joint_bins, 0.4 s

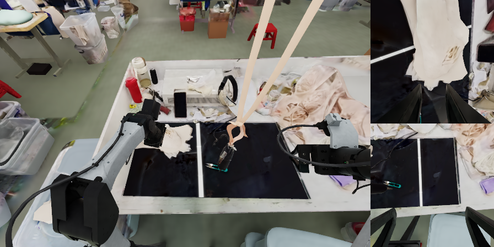R joints -39 89 111 -87 -18 -37, 278 -351 321, 50 -1 -87, 2 -100 2, 98. L joints -7 106 89 -52 1 -86, 429 132 134, 35 -7 -93, 92 -18 36, 36. Camera 82 -24 716, 60 6 -80, 7 -100 -3

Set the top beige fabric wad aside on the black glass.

128 128 128 128 128 128 255 128 130 130 127 128 126 93
